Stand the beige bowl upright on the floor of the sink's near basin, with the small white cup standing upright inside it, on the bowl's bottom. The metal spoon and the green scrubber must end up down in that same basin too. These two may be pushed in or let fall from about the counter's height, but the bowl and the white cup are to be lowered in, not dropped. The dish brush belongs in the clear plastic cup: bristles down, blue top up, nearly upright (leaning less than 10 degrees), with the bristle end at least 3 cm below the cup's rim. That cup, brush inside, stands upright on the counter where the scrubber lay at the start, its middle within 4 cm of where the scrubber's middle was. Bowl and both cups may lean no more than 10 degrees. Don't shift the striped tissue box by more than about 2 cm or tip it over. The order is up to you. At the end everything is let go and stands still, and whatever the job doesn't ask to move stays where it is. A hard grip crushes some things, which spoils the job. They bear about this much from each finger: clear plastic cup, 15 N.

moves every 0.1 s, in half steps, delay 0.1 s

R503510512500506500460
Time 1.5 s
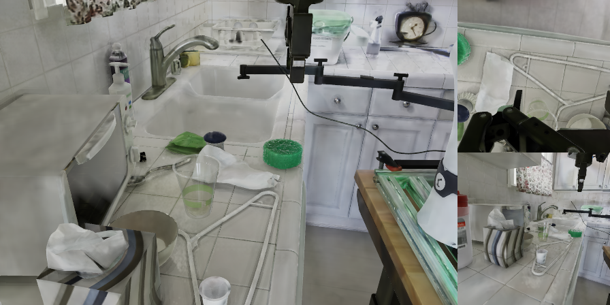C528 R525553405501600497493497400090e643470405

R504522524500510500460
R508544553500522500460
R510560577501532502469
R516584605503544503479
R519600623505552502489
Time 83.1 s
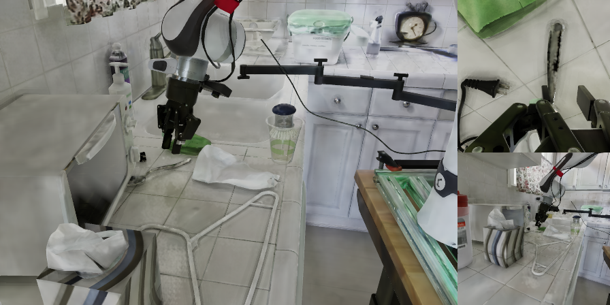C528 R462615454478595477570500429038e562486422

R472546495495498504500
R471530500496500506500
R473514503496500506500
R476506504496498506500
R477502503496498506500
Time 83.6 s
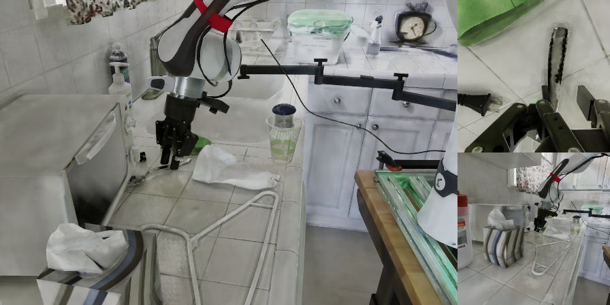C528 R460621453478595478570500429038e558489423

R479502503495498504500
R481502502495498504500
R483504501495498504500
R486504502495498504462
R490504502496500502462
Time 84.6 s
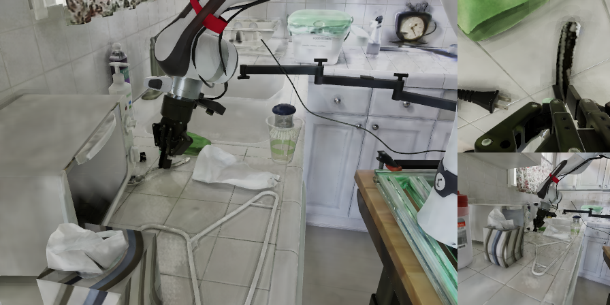C528 R457622453476594476571500429014e557491424

R503498497
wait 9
R521498502
R540496502
R565494504
R587490508
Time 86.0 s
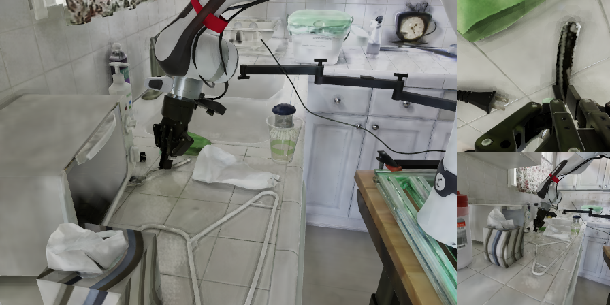C528 R459622453476594475571499429014e558490424

R588468516
R582444523
R575418530
R574400533502498505490
R577424536502494504490
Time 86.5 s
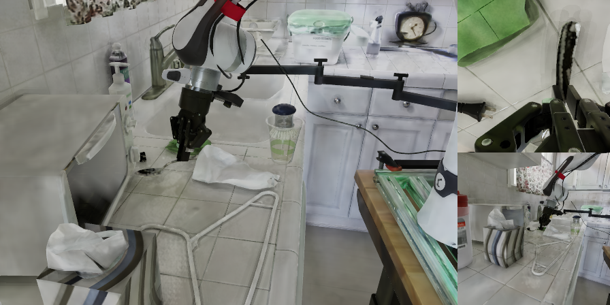C528 R470614456476594476569499428014e566483424

R579452539502494504490
R575476550503500501490
R570486559504506500490
R550460568505520502490
R532428571506532504490
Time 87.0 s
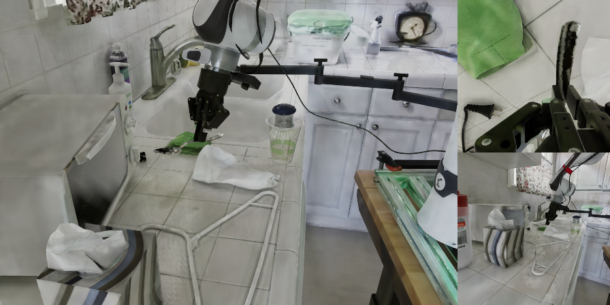C528 R480608464475594476568499426014e575477424

R510388572509548505490
R495358568509560505490
R485342564509566505490
R475336562511570504490
R469340562511572504490
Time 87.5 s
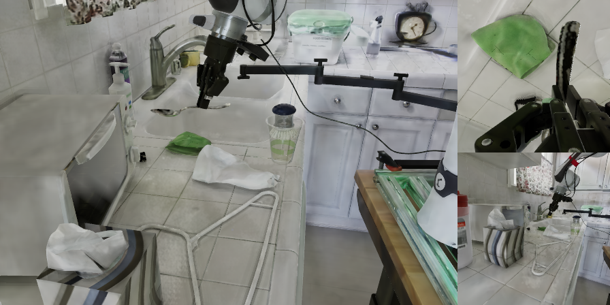C528 R479585478467594490538503408014e584472421

R465348564511574504490
R463378569510580502490
R463404575508584503490
R465458583509588500490
R463500589508590499490
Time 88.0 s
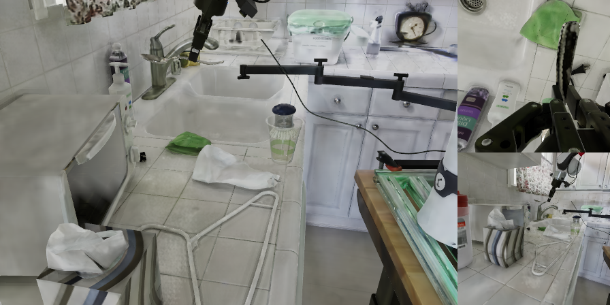C528 R473561490467594512489509401014e588470419

R461554594510590498490
R455590596510588498490
R450614599512586497490
R448624600512584497490
R447624602514582496490
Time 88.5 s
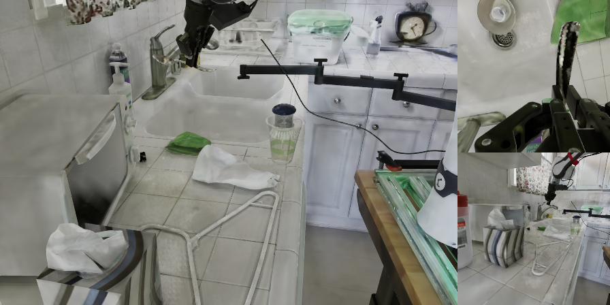C528 R471573502481594528442512419014e577475421

R448622604515580495490
R451630607515574494490
R455636610512570492490
R460646612510556493490
R463654613507544497490
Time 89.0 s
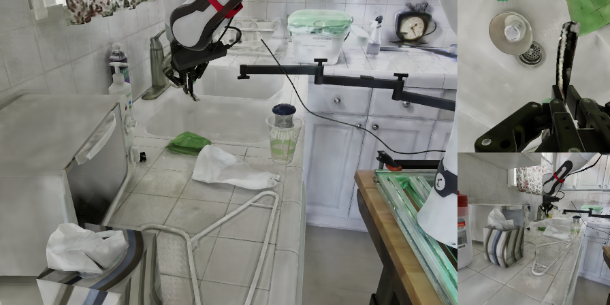C528 R467597517501593537412518456014e556494426

R467644604506532499490
R472628594504524500490
R473598573503516501490
R473574553501510502490
R474548536499508503490
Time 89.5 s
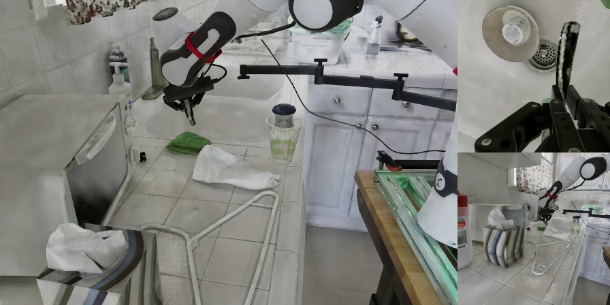C528 R465620533510592539406521474014e544517435

R477534523499506503490
R480522513
R484514507
R486512504
R490510502
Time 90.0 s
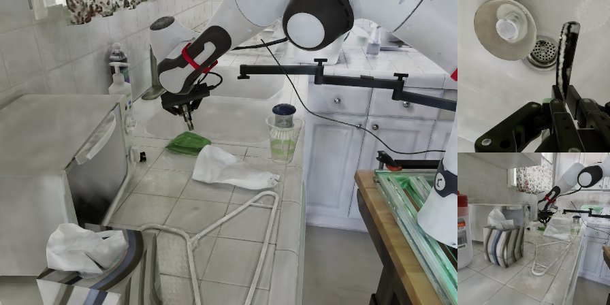C528 R463625537510591540405521476014e542524438

R492510501497502503521
R493512503496502502521
R495510502496500502521
R495510502498500501511
R496506502
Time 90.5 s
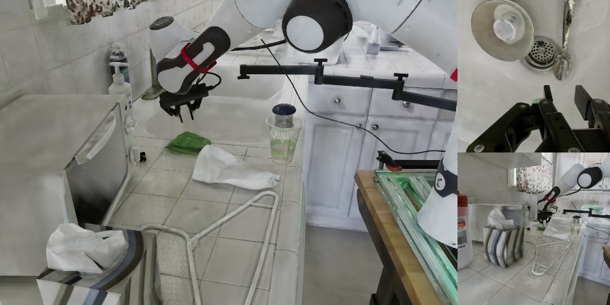C528 R463625537510592539405520477034e542525439

R499504498
hold
hold
hold
hold
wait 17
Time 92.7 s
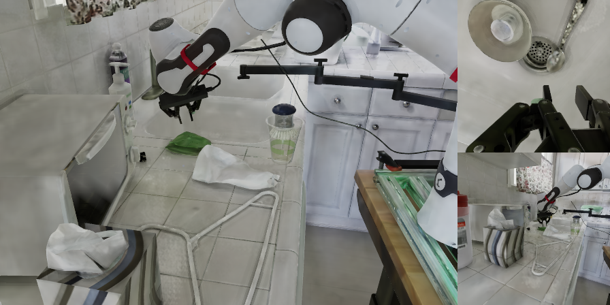C528 R462626537510592538405520477034e542526439

hold
hold
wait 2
R494486492
R489470481
R481442458
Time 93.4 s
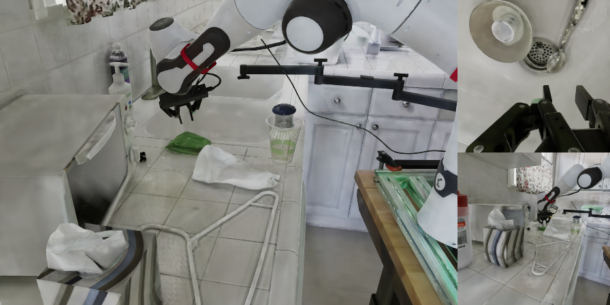C528 R462626536510592538405520476034e542525439

R477418438
R479408428
R482408429
R490426443
R497444460502506499500
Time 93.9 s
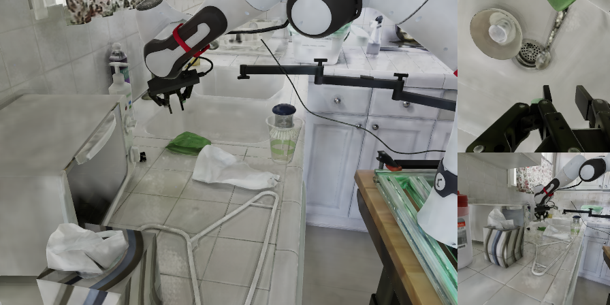C528 R456611525508592537405519474034e543517432

R503466477504506498500
R506478489504506498500
R508488499506508499500
R506494504506508499500
R505496506506506499500
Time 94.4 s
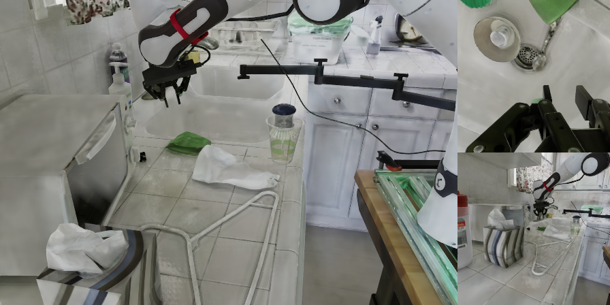C528 R455605520508593536405519473034e544512429

R503496507506506499500
R503494507506506499500
R501494508506506499500
R501494506504504500500
R500496504
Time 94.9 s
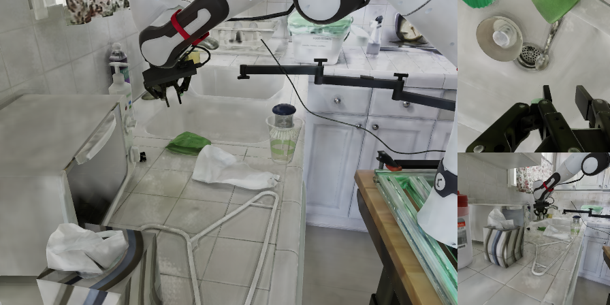C528 R456605520509592537405520475034e544512429

hold
hold
hold
hold
hold
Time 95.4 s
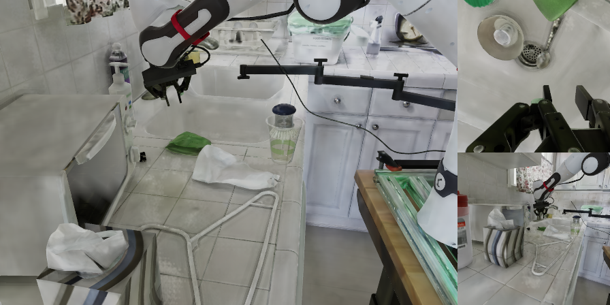C528 R456605521510592538405520476034e544511429

hold
hold
hold
hold
hold
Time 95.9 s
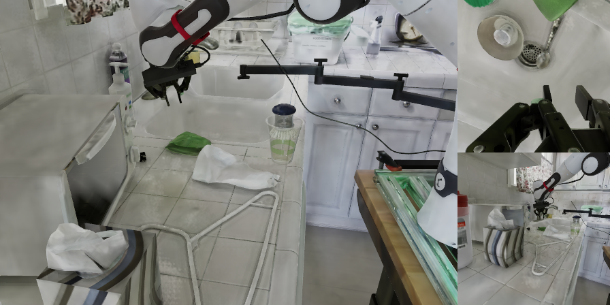C528 R456605521510592538405520476034e544511429

hold
hold
hold
hold
hold
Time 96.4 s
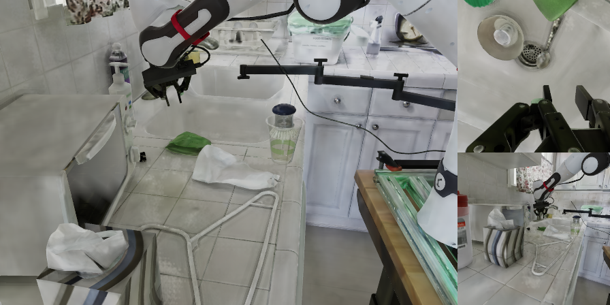C528 R456605521510592538405520476034e544511429

done
